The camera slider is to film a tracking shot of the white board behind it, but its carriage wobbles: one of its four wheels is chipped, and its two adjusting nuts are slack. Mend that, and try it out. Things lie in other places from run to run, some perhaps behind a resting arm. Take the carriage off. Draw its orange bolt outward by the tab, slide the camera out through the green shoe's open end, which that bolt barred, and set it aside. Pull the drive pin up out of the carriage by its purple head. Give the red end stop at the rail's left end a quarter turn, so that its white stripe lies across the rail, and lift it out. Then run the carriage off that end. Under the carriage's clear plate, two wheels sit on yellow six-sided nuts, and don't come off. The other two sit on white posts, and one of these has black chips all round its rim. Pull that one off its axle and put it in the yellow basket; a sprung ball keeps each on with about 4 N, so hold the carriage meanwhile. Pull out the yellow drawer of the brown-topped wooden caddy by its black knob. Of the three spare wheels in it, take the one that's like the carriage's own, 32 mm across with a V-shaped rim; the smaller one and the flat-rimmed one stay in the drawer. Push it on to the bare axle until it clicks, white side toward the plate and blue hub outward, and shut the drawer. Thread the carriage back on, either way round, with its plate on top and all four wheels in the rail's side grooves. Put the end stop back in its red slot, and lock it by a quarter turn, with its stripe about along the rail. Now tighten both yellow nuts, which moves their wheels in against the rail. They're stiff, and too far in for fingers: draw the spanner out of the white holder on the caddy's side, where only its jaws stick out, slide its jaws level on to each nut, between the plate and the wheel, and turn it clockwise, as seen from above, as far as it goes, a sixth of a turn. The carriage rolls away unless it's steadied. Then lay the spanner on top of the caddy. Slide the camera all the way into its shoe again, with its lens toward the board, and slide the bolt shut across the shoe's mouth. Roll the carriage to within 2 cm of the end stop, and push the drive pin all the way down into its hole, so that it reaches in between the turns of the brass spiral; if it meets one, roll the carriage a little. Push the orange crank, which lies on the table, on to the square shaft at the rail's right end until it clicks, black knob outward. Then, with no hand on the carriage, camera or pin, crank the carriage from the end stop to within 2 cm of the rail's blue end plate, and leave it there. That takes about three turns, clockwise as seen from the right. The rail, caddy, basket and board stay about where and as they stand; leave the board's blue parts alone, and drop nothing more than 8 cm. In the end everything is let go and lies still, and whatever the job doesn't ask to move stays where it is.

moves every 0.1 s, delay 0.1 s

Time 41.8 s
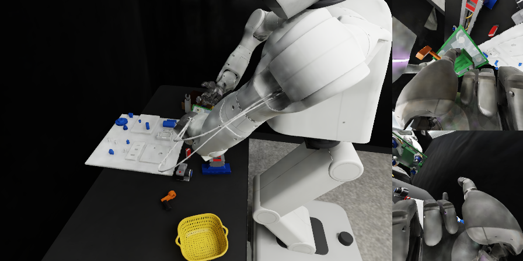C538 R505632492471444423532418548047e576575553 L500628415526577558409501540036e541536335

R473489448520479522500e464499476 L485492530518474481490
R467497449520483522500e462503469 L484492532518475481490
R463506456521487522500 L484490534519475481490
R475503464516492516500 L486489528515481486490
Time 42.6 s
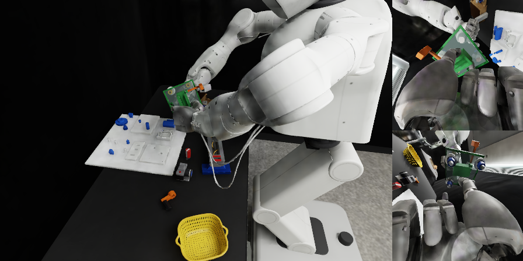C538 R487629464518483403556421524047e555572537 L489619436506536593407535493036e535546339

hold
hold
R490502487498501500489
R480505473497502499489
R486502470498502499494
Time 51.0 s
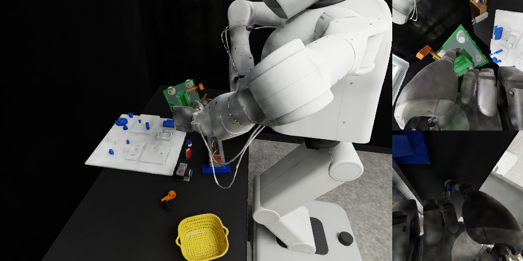C538 R541676474489599509566500576015e550557532 L488619436506536593407535492036e535546339

R491465499502510495490
R482459499504520489490e515473518
R468452497501525483490e517474519
R459449496497530479490
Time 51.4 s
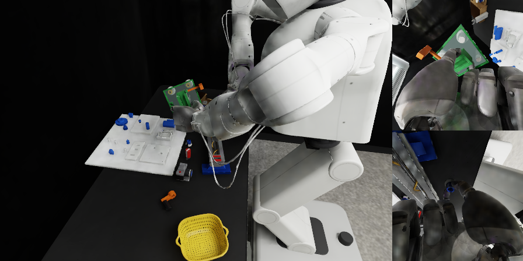C538 R535662474505599513579488560015e553548536 L488619436506536593407535492036e535546339

R454453495493529478490
R455459494489527477490
R457467493485526477490
R459473493481525478490
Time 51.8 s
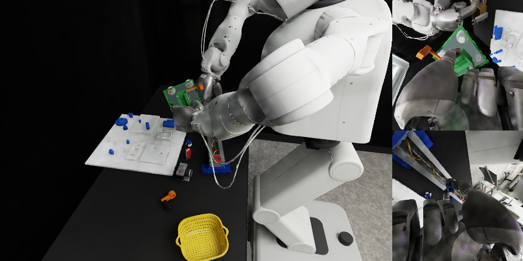C538 R516643471541591490589463526015e556543539 L488619436506536593407535492036e535546339

R461480494478524479490
R463485493476523480490
R466490492474521481490
R467493492473521483490
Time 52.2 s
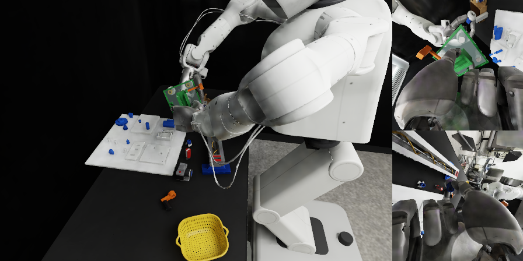C538 R497633468554558439579439511015e554555538 L488619436506536593407535492036e535546339

R470498491472521485490
R472499490470520487490
R476500489470520489490
R479501488470521491490
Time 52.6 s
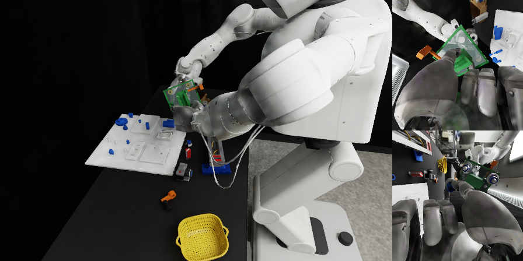C538 R484632464536513408570431517015e553570534 L488619436506536593407535492036e535546339

R487501488475517494490
R495500489481513496490
R498499494491507498490
hold
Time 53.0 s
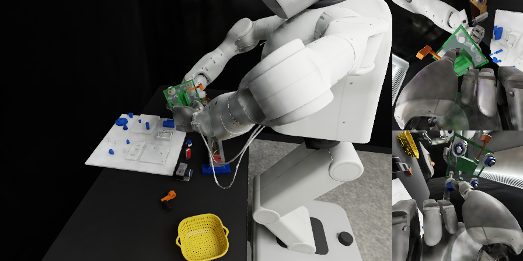C538 R480632460518485403569432523015e555581532 L488619436506536593407535492036e535546339

hold
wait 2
R499499495498500500490
R498499490497500501490
R500498489
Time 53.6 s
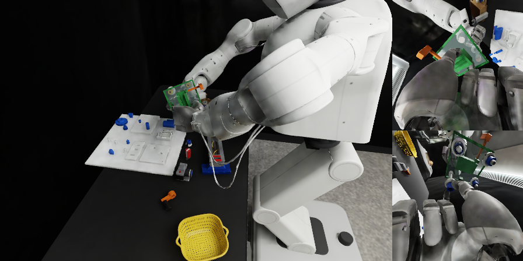C538 R480632459517483403570432524015e555582531 L488619436506536593407535492036e535546339

R501497491
R500497492
R500497493
R500498496499500500514
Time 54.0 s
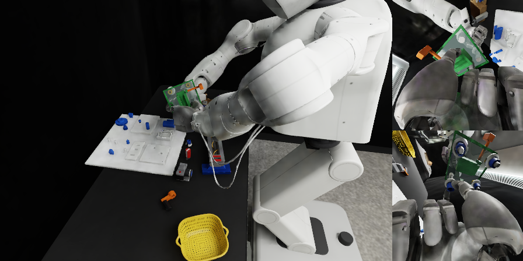C538 R480631455517483403570433524015e554582530 L488619436506536593407535492036e535546339

R500499498499500500509e503504501
Re503503502
hold
hold
